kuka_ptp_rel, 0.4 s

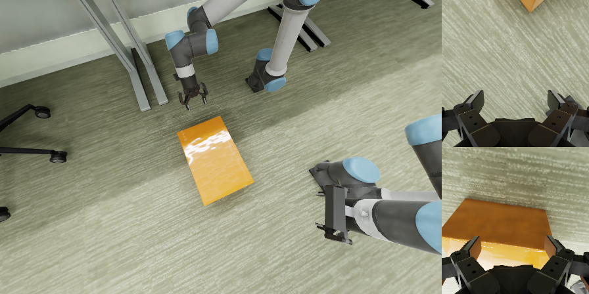R joints -192 -85 110 -111 -64 70, 518 -245 205, 3 44 -90, -99 -10 -8, 85. L joints -203 -117 115 -88 -90 19, 328 391 322, 1 1 -100, -67 -74 -1, 85. Camera 596 204 797, -14 -29 -94, -90 44 0

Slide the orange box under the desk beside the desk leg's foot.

R: PTP_REL {A1 0.74, A2 1.85, A3 -0.57, A4 -1.17, A5 1.36, A6 2.83}
